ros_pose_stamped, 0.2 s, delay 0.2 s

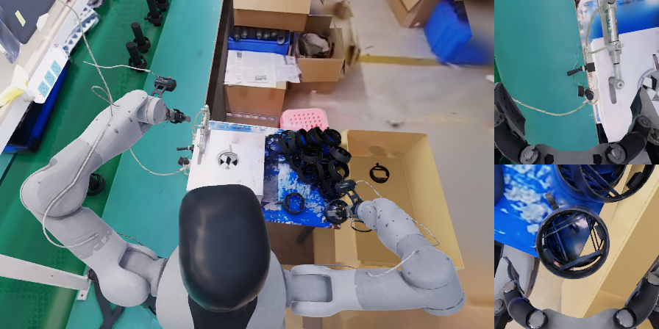R 350 -443 74, 42 19 -89, 37 -93 -2, 126. L 559 249 339, 56 -8 -82, -15 -99 -1, 126. Camera -83 -49 1163, 49 1 -87, 7 -100 3
right_pose: {position: {x: 0.3498, y: -0.4428, z: 0.0744}, orientation: {x: -0.955, y: -0.183, z: -0.229, w: 0.055}}
right_gripper: {position: 0.1262}
left_pose: {position: {x: 0.5588, y: 0.2489, z: 0.3387}, orientation: {x: 0.952, y: -0.071, z: 0.298, w: 0.018}}
left_gripper: {position: 0.1262}

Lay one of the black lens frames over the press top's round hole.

right_pose: {position: {x: 0.3527, y: -0.4345, z: 0.0571}, orientation: {x: -0.955, y: -0.186, z: -0.224, w: 0.061}}
